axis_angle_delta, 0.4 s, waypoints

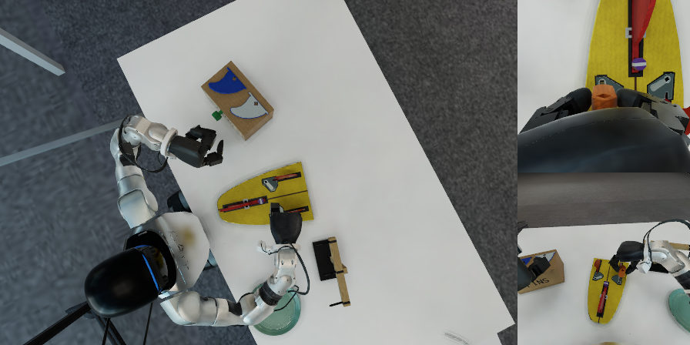R 303 -50 119, -22 12 -97, 24 97 6, 22, tips -23 66 121, -23 104 122, -53 48 55. L 249 225 245, 75 26 -61, 26 -96 -9, 23, tips 24 66 121, 28 107 118, 58 47 55. Camera 298 64 1049, 2 4 -100, 92 -40 0

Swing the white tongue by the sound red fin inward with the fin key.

right position: 0.0 0.4 -1.1; rotation: -0.63 -0.25 0.73 2.1; gripper: 0.0; thumb: 0.0 0.0 0.0; index: 0.0 0.0 0.0
left position: 0.0 0.0 0.0; rotation: 0.76 -0.60 0.23 0.2; gripper: 2.0; thumb: 0.0 -0.1 0.0; index: 0.0 0.1 0.0
